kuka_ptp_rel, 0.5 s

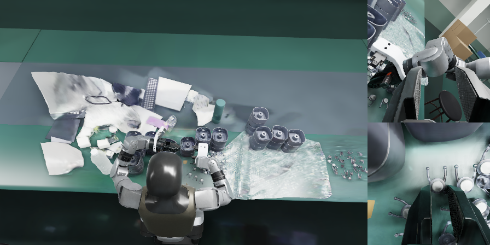R joints -24 -30 11 -12 97 62 -74, 278 -141 12, 46 -2 -89, -6 -100 -2, 15. L joints -48 37 -11 -4 -74 68 -45, 246 -23 217, -10 -99 -6, -77 4 64, 32. Camera -197 -50 1141, 53 0 -85, 3 -100 2

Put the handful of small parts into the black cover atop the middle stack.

R: PTP_REL {A1 0.67, A2 -4.99, A3 -4.46, A4 -3.58, A5 9.73, A6 3.69, A7 0.30}
R: GRIP(0.0)
L: GRIP(30.8)
